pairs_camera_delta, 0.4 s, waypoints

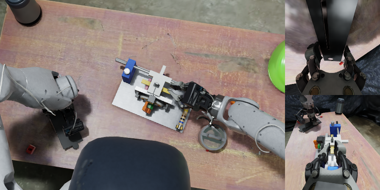R 93 -20 1165, -89 -35 30, 40 -91 13, 13. L -311 51 1290, -23 26 94, -87 38 -32, 72. Camera 1303, 0 -15 -99

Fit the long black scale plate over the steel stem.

R: position x=+0 y=+0 z=+0 rotation rx=+0.0 ry=-0.1 rz=+0.0 grip=-1 | L: position x=+1 y=+0 z=-4 grip=-41
